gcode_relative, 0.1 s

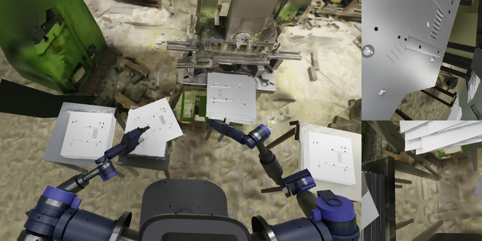R 497 -152 226, 55 31 -78, -15 -88 -45, 90. L 440 247 177, 61 -50 -62, 48 -39 79, 90. Camera 71 50 1347, 36 0 -93, 3 -100 2

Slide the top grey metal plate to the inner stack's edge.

T1 G91 G1 X-0.6 Y4.1 Z-1.2 A0.1 B0.1 C0.1 S89.6
